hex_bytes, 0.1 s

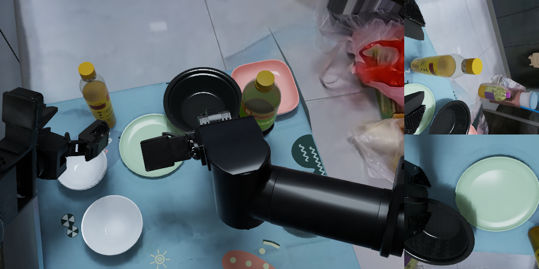R 15 878 410, -9 88 46, -20 -47 86, 8. L -217 775 400, 24 57 79, 96 1 -30, 75. Camera 921, 0 91 42, 100 0 0

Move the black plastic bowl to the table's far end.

7F5808805800800800FFF82B8058BF800800800141
